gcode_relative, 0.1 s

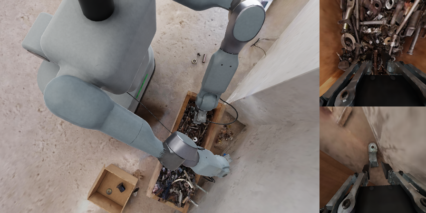R 613 -275 25, 16 -12 -98, 74 -65 20, 33. L 405 -16 93, 8 -11 -99, -97 -22 -5, 24. Camera 237 -201 1121, -6 14 -99, 92 39 0

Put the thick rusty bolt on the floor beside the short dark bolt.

T1 G91 G1 X0.0 Y0.0 Z0.0 A0.0 B0.0 C0.0 S32.1
T2 G91 G1 X0.3 Y-0.4 Z0.1 A0.0 B0.0 C0.0 S23.3
